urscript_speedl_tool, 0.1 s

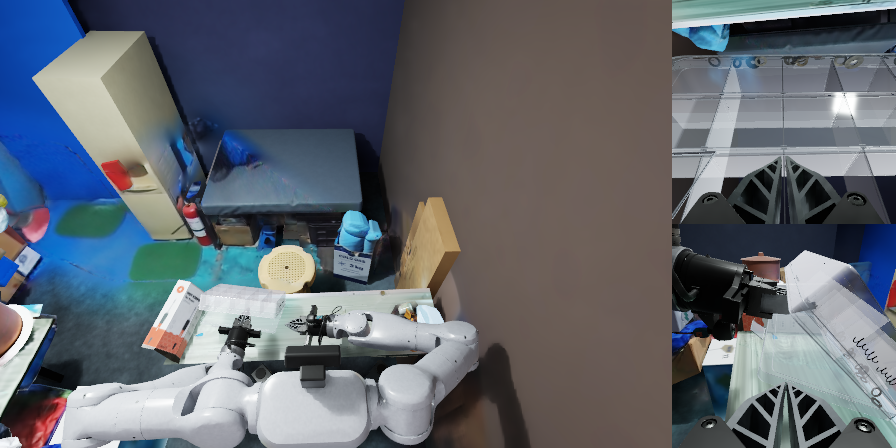R -146 1066 422, -95 27 14, 15 0 99, 0. L -293 1053 474, 11 17 98, -99 -1 11, 2. Camera 1220, 1 77 64, 100 -2 0

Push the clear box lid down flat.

speedl(in_tool([0.013, 0.005, 0.116, 0.00, 0.00, 0.00]), a=5) # right
rq_move(255) # right
speedl(in_tool([0.000, 0.000, 0.000, 0.00, 0.00, 0.00]), a=5) # left
rq_move(255) # left
